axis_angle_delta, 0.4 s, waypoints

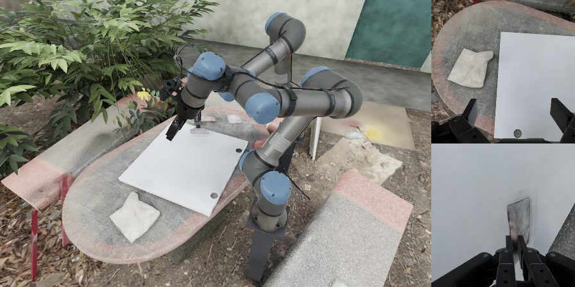R 477 -23 126, 0 1 -100, 35 -94 -1, 9. L 377 365 415, 47 -2 -88, 1 -100 3, 88. Camera -5 951 982, 27 -69 -67, -93 -36 0

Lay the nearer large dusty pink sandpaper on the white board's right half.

right position: -1.7 4.9 -3.0; rotation: -0.05 -0.21 -0.98 0.1; gripper: 0.0
